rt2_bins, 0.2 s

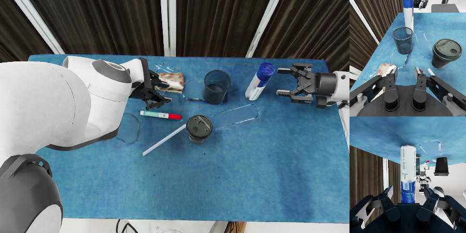R 675 -300 124, 8 98 -17, -100 8 0, 74. L 595 73 117, 27 -68 -68, -95 -29 -9, 42. Camera 210 2 845, 38 4 -92, 11 -99 0

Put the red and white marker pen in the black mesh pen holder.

0 128 128 128 128 128 128 33 117 160 118 149 139 106 128
